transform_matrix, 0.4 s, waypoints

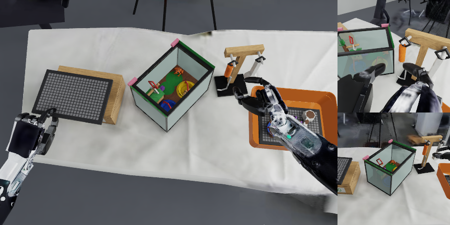R 476 -167 174, 64 66 -40, 71 -70 -1, 31, tips 20 -1 148, 13 52 147, 0 30 93, -13 21 91, -33 33 92. L 363 318 127, 83 -53 -16, 14 -8 99, 7, tips 18 20 145, 28 54 135, 28 31 78, 40 30 74, 52 31 72. Camera 143 -19 770, 37 5 -93, 12 -99 0
right matrix: 0.286 0.711 0.643 0.476 0.275 -0.703 0.655 -0.167 0.918 -0.010 -0.397 0.174; gripper: 0.031; thumb: 0.020 -0.001 0.148; index: 0.013 0.052 0.147; middle: 0.000 0.030 0.093; ring: -0.013 0.021 0.091; little: -0.033 0.033 0.092
left matrix: 0.534 0.140 0.834 0.363 0.846 -0.080 -0.528 0.318 -0.007 0.987 -0.161 0.127; gripper: 0.007; thumb: 0.018 0.020 0.145; index: 0.028 0.054 0.135; middle: 0.028 0.031 0.078; ring: 0.040 0.030 0.074; little: 0.052 0.031 0.072

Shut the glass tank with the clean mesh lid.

right matrix: 0.285 0.711 0.643 0.476 0.275 -0.703 0.656 -0.167 0.918 -0.010 -0.396 0.174; gripper: 0.037; thumb: 0.020 0.000 0.148; index: 0.013 0.052 0.146
left matrix: 0.533 0.139 0.834 0.363 0.846 -0.081 -0.527 0.319 -0.005 0.987 -0.161 0.229; gripper: 0.000
